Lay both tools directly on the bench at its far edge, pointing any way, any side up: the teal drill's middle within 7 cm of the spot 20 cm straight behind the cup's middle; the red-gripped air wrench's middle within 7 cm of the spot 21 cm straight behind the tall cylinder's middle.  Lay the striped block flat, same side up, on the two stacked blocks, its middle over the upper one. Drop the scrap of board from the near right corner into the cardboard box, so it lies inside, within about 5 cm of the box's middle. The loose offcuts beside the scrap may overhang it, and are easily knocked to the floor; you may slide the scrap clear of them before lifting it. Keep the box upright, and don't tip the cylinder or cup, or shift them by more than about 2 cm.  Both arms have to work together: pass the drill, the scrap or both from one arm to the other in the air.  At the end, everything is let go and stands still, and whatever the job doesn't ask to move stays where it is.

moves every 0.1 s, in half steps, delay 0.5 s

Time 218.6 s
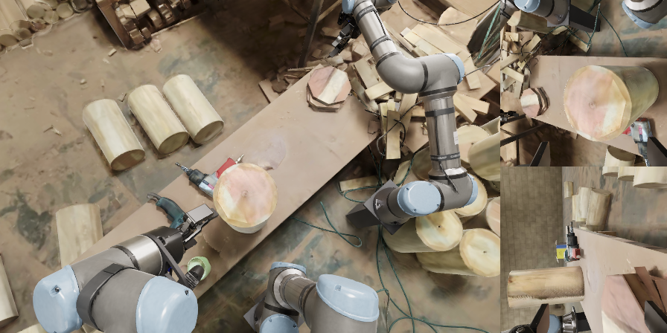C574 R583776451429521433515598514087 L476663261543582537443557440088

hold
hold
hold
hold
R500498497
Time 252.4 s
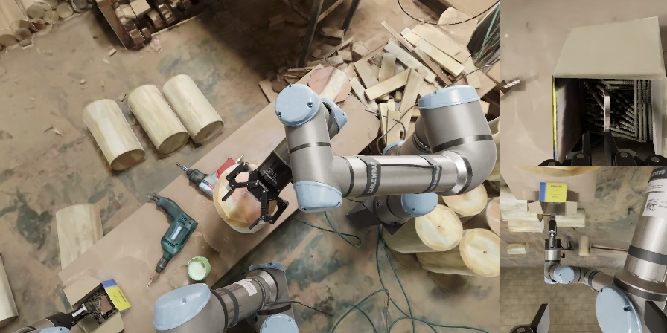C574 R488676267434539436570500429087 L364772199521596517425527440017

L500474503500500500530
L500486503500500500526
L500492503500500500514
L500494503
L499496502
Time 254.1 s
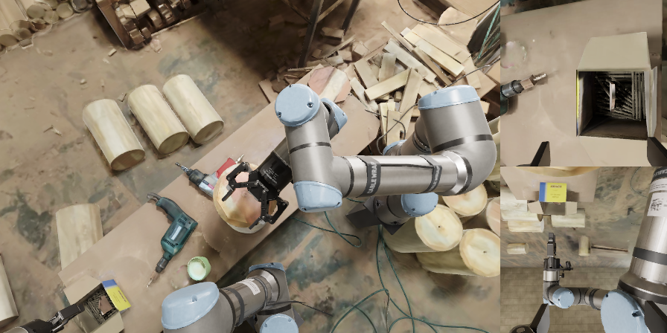C574 R488676267434539436570500429087 L364750200521596516425526439088

L514542499491500511483
L511534499494500508483
L511536499492500509475
L511538499492500509484
L511542499491500511484
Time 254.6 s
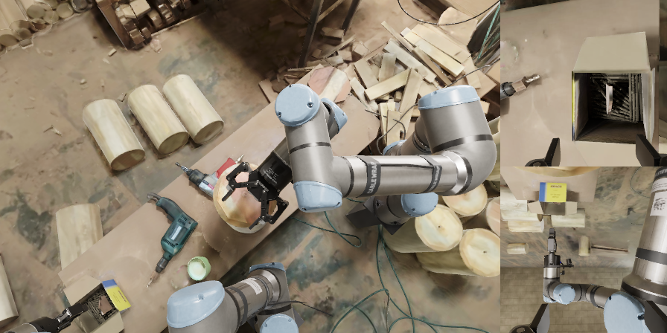C574 R488676267434539436570500429087 L365754200517598514424522439071

L513546497491500511467
L513548497491500511475
L514550499490500512483
L511538499492500509483
L511538499492500509476
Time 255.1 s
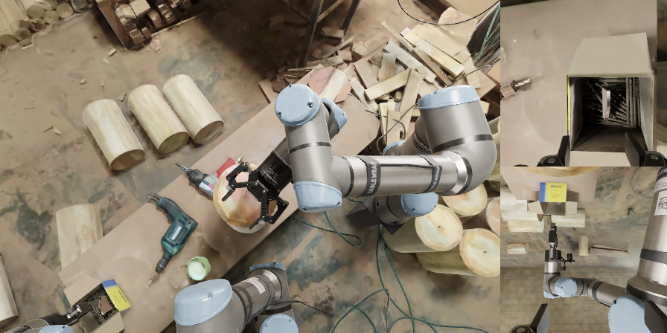C574 R488676267434539436570500429087 L367759199512599510423515438051

L511540499492500509485
L511542499492500509485
L511546499492500509478
L508548499494500508486
L508548499495500506494
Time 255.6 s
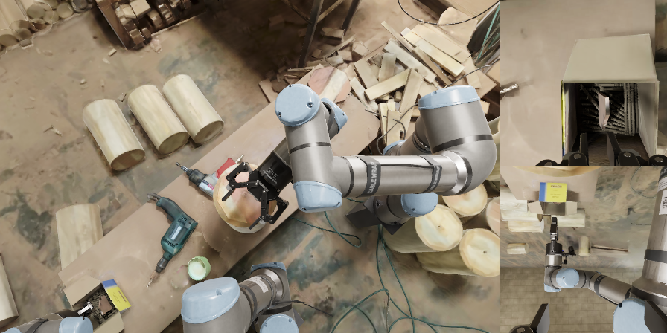C574 R488676267434539436570500429087 L368766199506600505422508438021

L506550499496500505494
L504552498
L503552500
L503552500
L503550500
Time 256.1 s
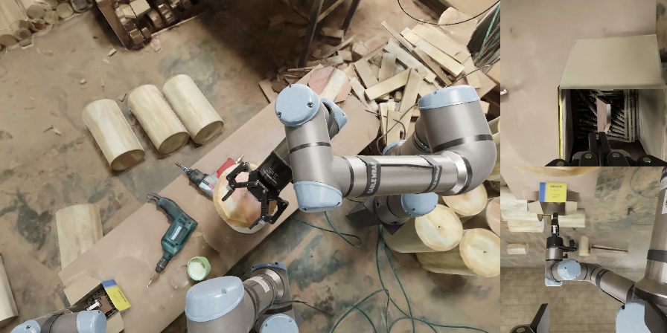C574 R488676267434539436570500429087 L370772199501600502422502437005

L503548500
L503542500
L501538498
L501536498
L500534497
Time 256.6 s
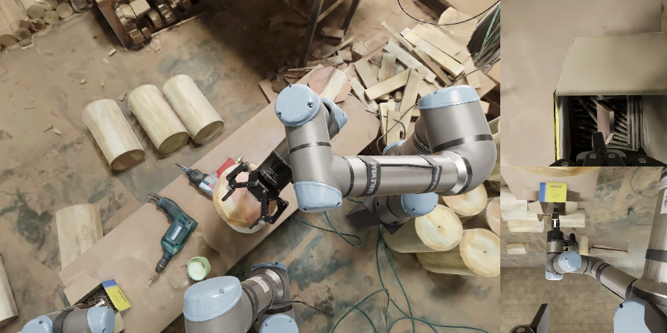C574 R488676267434539436570500429087 L370779199499600500422500437000

L500534497
L500526497
L497520495
L495514491
L493510489
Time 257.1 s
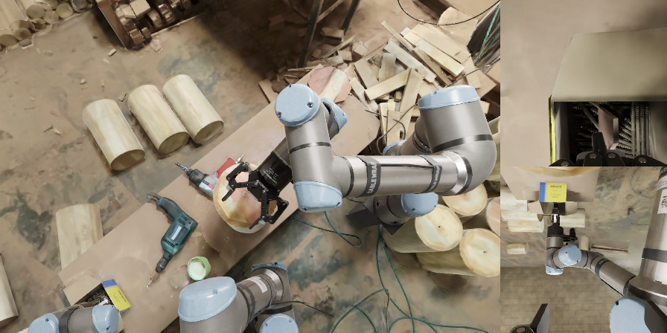C574 R488676267434539436570500429087 L370784199499600500422500437000

L490508487
L489506488
L489504488
L489504488
L490504490
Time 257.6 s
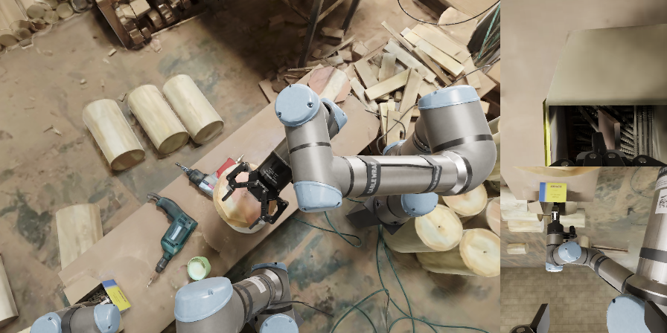C574 R488676267434539436570500429087 L369787199500600500422500437000

L493504489
L493504489
L495504491
L495504491
L495504491
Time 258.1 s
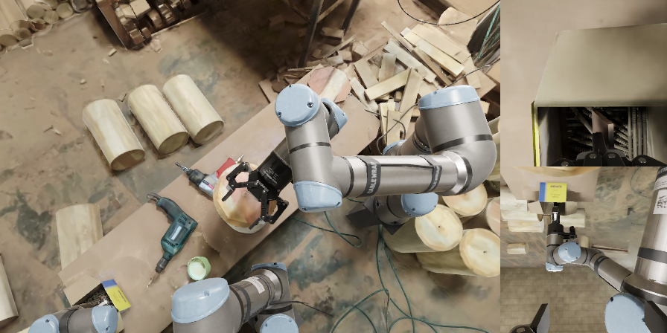C574 R488676267434539436570500429087 L368788198499600500422500437000

L494504492
L494504492
L494504492
L495504493
L496504492
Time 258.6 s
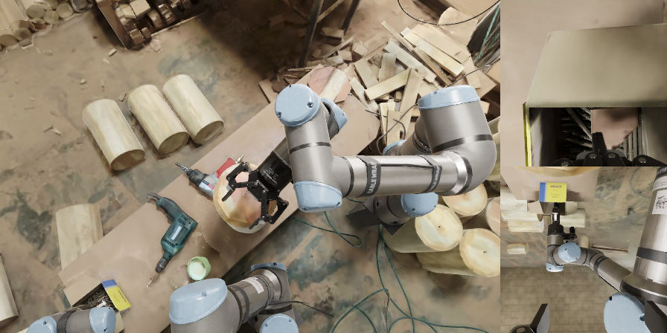C574 R488676267434539436570500429087 L367788197499600500422500437000

L495504491
L496504492
L498504493
L499504494
L498504496
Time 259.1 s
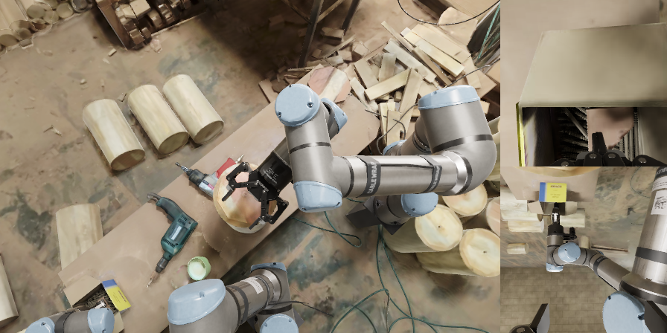C574 R488676267434539436570500429087 L366788196499600500422500437000

L500504497
L500504497
L501456498
L501408498
L499362502500500500530
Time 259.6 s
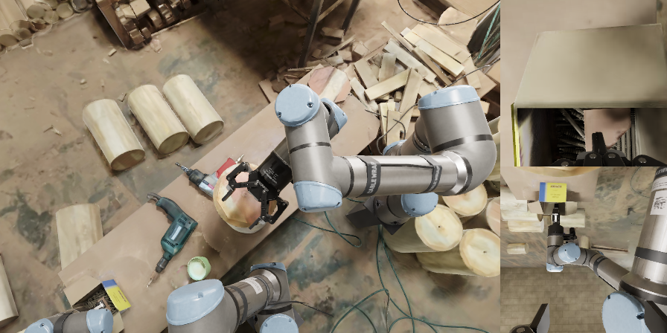C574 R488676267434539436570500429087 L365788195500600500422500437000

L497328503500500500530
L494314508500500500540
L496354507500500500540
L495350512500500500540
L497392510500500500540
L498424509500500500540
L499454504500500500540
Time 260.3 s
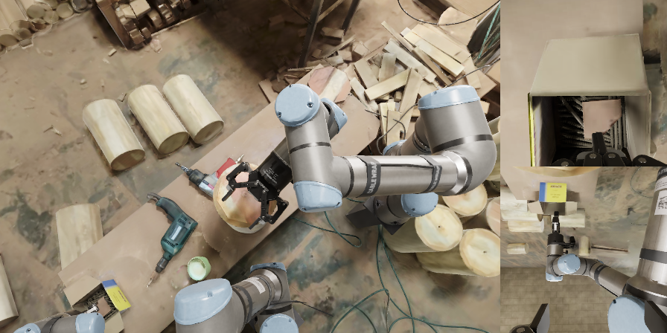C574 R488676267434539436570500429087 L365774195500600500422500437005

L500476503500500500540
L500488503500500500531
L500492503499500502518
L500494503499500502510
L500496503499500502505
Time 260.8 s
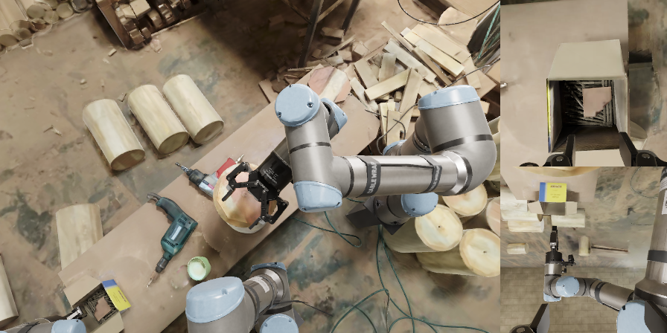C574 R488676267434539436570500429087 L364755196500600500422501437051

hold
hold
hold
hold
hold
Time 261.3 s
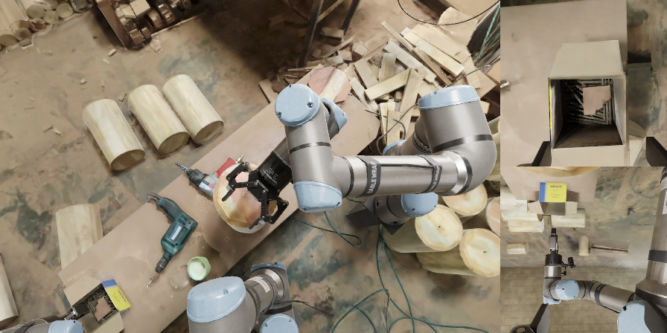C574 R488676267434539436570500429087 L364753196501600500422500437087

hold
hold
hold
hold
hold
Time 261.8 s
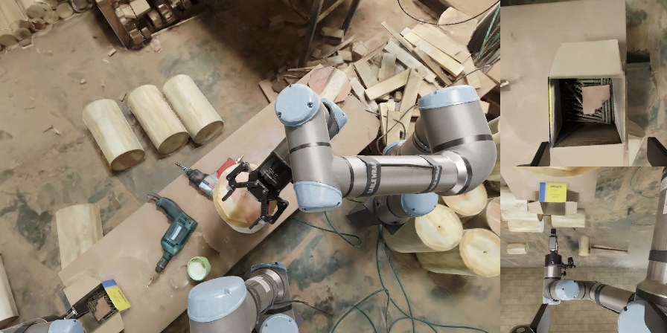C574 R488676267434540436570500429087 L364753196500600500422500437088

hold
hold
hold
hold
hold
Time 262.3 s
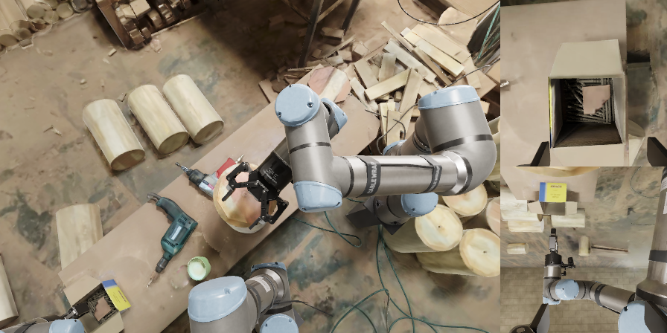C574 R488676267434540436570500429087 L364753196500600500422500437088

hold
hold
hold
hold
hold
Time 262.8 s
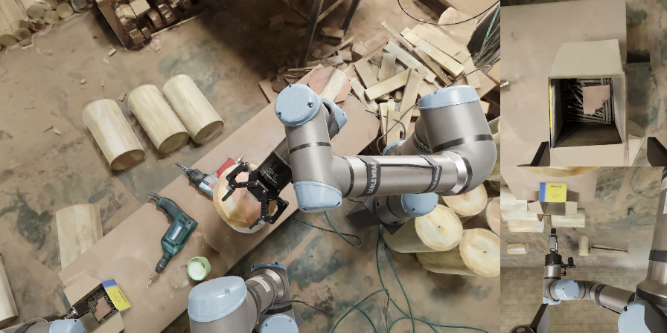C574 R488676267434540436570500429087 L364753196500600500422500437088

done
